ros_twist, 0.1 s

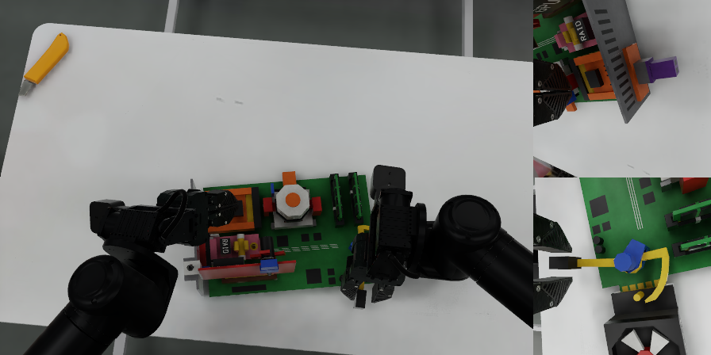R 295 -107 70, -22 1 -98, -5 -100 0, 28. L 410 132 109, 41 -40 -82, 91 8 41, 0. Camera 128 38 1158, 31 3 -95, 10 -99 0

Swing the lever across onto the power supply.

right_twist: {linear: {x: 0.001, y: -0.018, z: -0.038}, angular: {x: -0.05, y: -0.03, z: 0.02}}
right_gripper: {position: 0.028}
left_twist: {linear: {x: 0.000, y: 0.000, z: 0.000}, angular: {x: 0.00, y: 0.00, z: 0.00}}
left_gripper: {position: 0.000}
